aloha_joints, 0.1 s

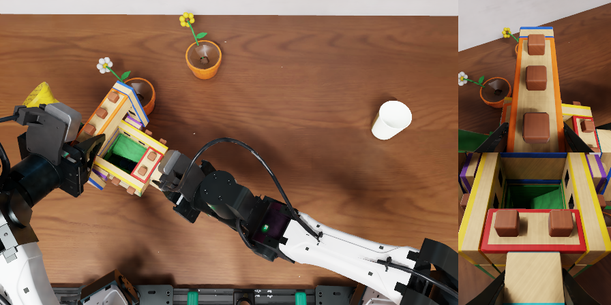R joints 63 88 48 19 0 -1, 226 155 210, 45 82 -36, 88 -48 1, 32. L joints 30 56 69 -62 49 39, 255 252 337, 76 -42 -50, -48 -88 2, 31. Camera 24 31 901, 34 0 -94, 0 -100 0
[0.523, 0.985, 1.201, -1.080, 0.858, 0.683, 0.35, 1.092, 1.532, 0.838, 0.325, 0.003, -0.010, 0.35]

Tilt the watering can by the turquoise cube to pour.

[0.523, 0.985, 1.205, -1.081, 0.855, 0.684, 0.00, 1.091, 1.501, 0.883, 0.249, 0.002, -0.010, 0.34]
